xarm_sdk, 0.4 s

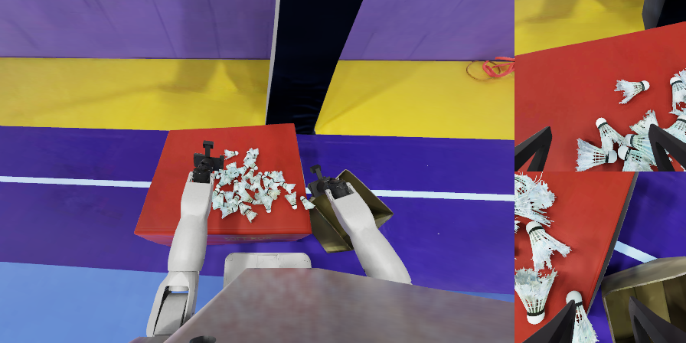R 486 -223 127, 44 15 -89, 38 -92 4, 47. L 608 288 210, 80 7 -60, -3 -99 -16, 89. Base. Camera 161 59 942, 45 0 -90, 0 -100 0
right.set_servo_cartesian([486.5, -222.8, 127.3, 177.5, -27.6, 23.8])
right.set_gripper_position(448)
left.set_servo_cartesian([607.6, 288.4, 210.1, -165.4, -51.6, -13.4])
left.set_gripper_position(842)
base.move(0.0, 0.0, 0.0)

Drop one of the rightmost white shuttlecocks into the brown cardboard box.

right.set_servo_cartesian([482.3, -181.0, 118.5, 179.8, -25.2, 27.4])
right.set_gripper_position(453)
left.set_servo_cartesian([608.6, 286.2, 217.0, -165.4, -51.8, -13.5])
left.set_gripper_position(849)
base.move(0.0, 0.0, -0.1)
